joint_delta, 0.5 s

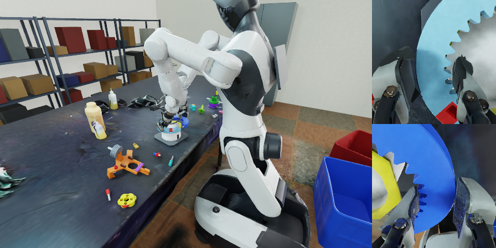R joints 29 -100 -56 -85 111 39 13, 365 -2 106, -1 -1 -100, -17 -99 1, 37. L joints 149 72 -111 -118 -72 25 25, 394 180 103, 49 -6 -87, -16 -99 -2, 38. Camera -279 985 684, 46 -75 -47, -85 -53 0

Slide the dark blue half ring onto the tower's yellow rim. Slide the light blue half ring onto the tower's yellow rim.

R482475506540503514509463 L499499498498505493498462
